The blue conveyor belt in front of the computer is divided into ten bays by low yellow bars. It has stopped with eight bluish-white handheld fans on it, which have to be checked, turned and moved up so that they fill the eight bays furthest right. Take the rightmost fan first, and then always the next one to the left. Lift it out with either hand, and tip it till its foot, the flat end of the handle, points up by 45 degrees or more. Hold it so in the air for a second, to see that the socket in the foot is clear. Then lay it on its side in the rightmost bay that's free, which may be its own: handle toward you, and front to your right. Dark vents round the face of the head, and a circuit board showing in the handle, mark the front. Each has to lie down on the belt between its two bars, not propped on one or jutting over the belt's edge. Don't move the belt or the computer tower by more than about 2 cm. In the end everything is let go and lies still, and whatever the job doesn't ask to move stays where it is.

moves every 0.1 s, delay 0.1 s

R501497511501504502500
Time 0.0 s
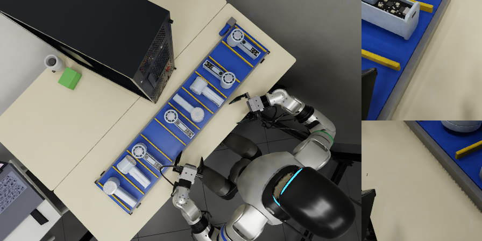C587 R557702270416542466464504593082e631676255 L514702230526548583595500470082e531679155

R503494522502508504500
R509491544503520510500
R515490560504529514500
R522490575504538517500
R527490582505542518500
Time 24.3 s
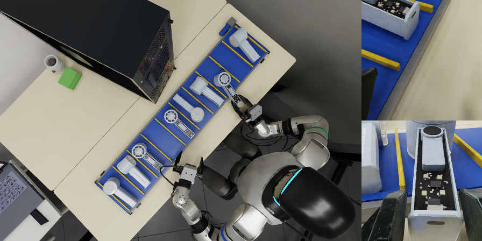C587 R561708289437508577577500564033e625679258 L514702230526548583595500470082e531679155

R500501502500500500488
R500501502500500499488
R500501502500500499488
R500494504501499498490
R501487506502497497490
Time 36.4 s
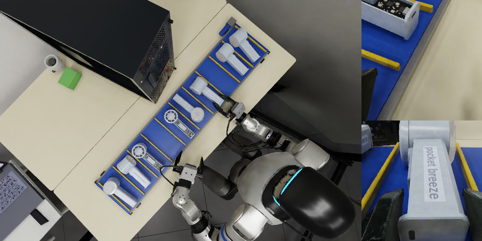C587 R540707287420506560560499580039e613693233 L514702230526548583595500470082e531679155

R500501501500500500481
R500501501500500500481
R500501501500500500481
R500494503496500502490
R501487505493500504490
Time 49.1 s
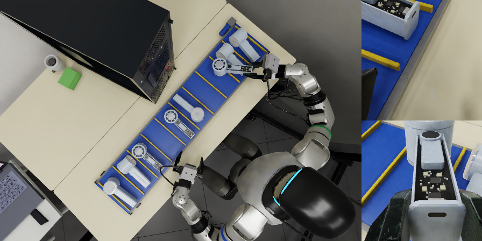C587 R564688312411541519524508597029e626672263 L514702230526548583595500470082e531679155

R485514492466517530490
R484513491465517530490
R482510489464515529490
R481507488464514529490
R479504488463513528490
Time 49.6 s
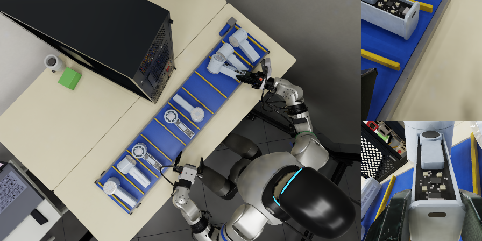C587 R559697311407514535535569564029e618687253 L514702230526548583595500470082e531679155

R479502487462513527490
R479499488463512524490
R480496488464511522490
R483494490474506516490
R486494491483503512490
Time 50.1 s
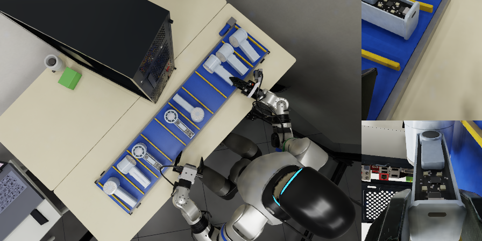C587 R553702308416509554514599505029e605694244 L514702230526548583595500470082e531679155

R489495492493499506490
R490496492498497503490
R490497491500496501490
R490497491501496501490
R490497491501496501490
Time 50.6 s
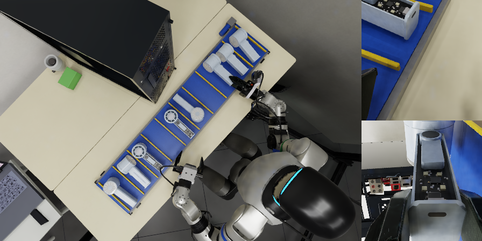C587 R553701309418509557506600494029e601695242 L514702230526548583595500470082e531679155

R490497491501496500490
R492497492501496500490
R494497494501497501490
R496497496
R499495500
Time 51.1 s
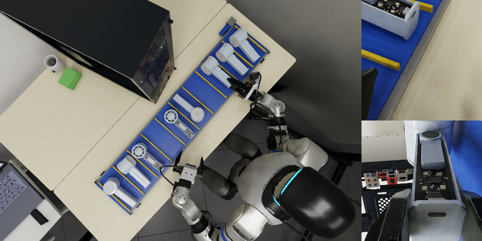C587 R551701307416510554508600494029e601695241 L514702230526548583595500470082e531679155

R500497501
R500498501
hold
hold
hold
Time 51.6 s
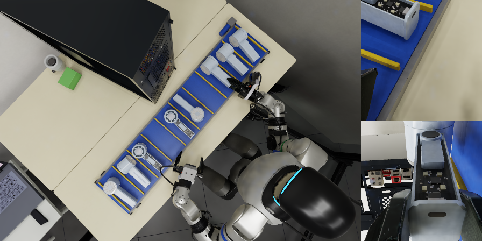C587 R551701306416508554506600495029e601695241 L514702230526548583595500470082e531679155

hold
R499503499
R498506498499499500490
R499511499
R499514499
R500511500500500499516
R501509500500500499516
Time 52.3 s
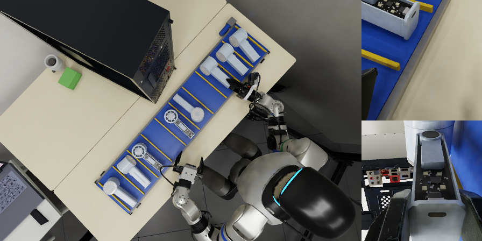C587 R550702306416506554504600495031e602695241 L514702230526548583595500470082e531679155

R506507496499500498511
R510506491499499497500
R518504485
R522503480499498499500
R521502482
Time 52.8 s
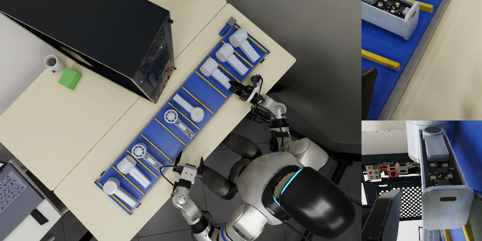C587 R554704303415507553505600495044e604695239 L514702230526548583595500470082e531679155

R516500486499498500500
R508493488501496498515
R505489489502494495515e500500498
R497483488508486489508e503499512
R490482487512479484500
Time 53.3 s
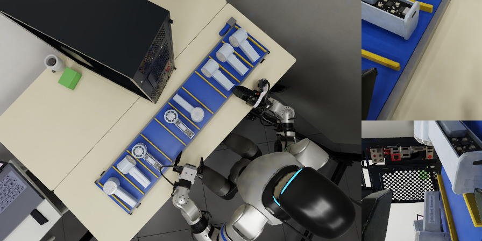C587 R558700297412508546508600499058e608694237 L514702230526548583595500470082e531679155

R480485487518473478500
R471489487520470476500
R465496488522472473500
R462502490523474471500
R457508493524479468500
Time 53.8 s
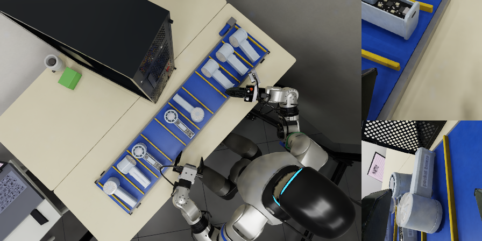C587 R545691292405528512530587539058e607689255 L514702230526548583595500470082e531679155

R454512497526483465500e467471542
R450516497525489462500e453469534
R448519498525494460500
R449520496520500460500
R455522497518505460500
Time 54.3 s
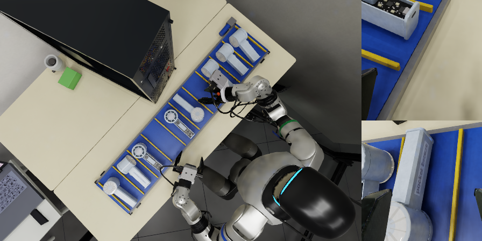C587 R520691287427568508548543576058e587676270 L514702230526548583595500470082e531679155

R469521498512509466500
R481519500509510472500
R491515500505509481500
R494510497504507488500
R499506501503505494500
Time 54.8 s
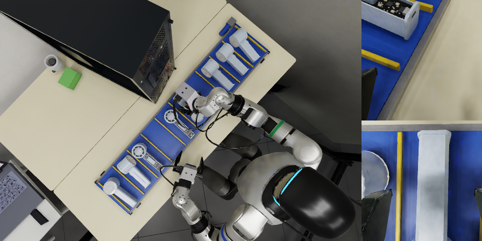C587 R506698282460589521563510577058e564660266 L514702230526548583595500470082e531679155

R499500504503503498500
R500496506503502500500
R499494505
R499494505
R500496505
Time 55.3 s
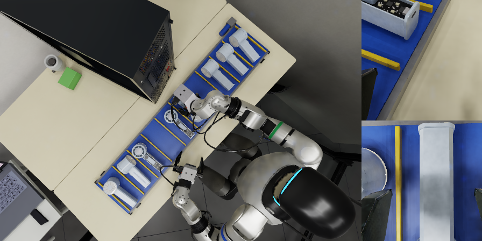C587 R506700281463590522564508576058e562660264 L514702230526548583595500470082e531679155

R500496504
R499497502
R499497501
hold
hold
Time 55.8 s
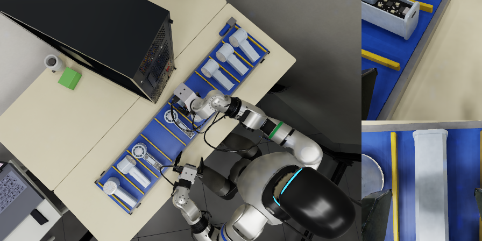C587 R505699282463590524565506575058e562659264 L514702230526548583595500470082e531679155

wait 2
R500505499500499499500
R500511499500499498500
R500520499501499497500
R500525499501500496500
R500523501501500497487
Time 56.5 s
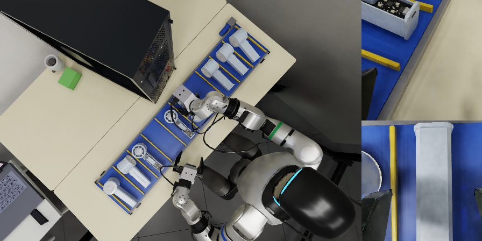C587 R505703281465591523565505576058e561659263 L514702230526548583595500470082e531679155

R501520502501501498487
R501511503501501500464
R500505501501500500470
R502504501500500499483
R502504500500500499487
